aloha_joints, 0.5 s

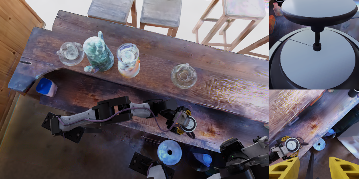R joints -47 76 98 -83 -5 -11, 201 -430 466, 40 -29 -87, -56 -83 2, 40. L joints -55 153 93 33 36 16, 270 -322 116, -7 -93 -36, -100 7 1, 86. Camera 117 -99 1121, 21 9 -97, 40 -91 0
[-0.964, 2.671, 1.627, 0.577, 0.627, 0.275, 0.91, -0.815, 1.329, 1.712, -1.450, -0.092, -0.197, 0.42]

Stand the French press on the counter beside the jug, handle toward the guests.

[-0.965, 2.550, 1.540, 0.637, 0.529, 0.211, 0.47, -0.815, 1.329, 1.712, -1.450, -0.092, -0.197, 0.42]
